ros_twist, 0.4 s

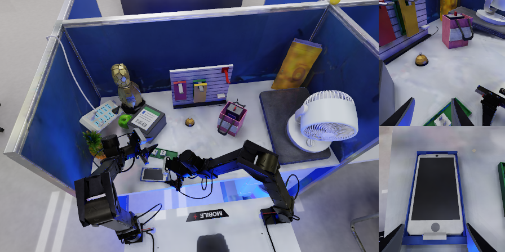R 229 158 14, 14 80 -59, 99 -17 0, 64. L 338 201 141, 46 -85 -25, -88 -47 0, 40. Camera -131 96 939, 56 -7 -83, -12 -99 0

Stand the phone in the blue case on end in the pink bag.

right_twist: {linear: {x: 0.036, y: -0.075, z: 0.157}, angular: {x: -0.37, y: -0.16, z: 0.11}}
right_gripper: {position: 0.023}
left_twist: {linear: {x: 0.000, y: 0.000, z: 0.000}, angular: {x: 0.00, y: 0.00, z: 0.00}}
left_gripper: {position: 0.040}
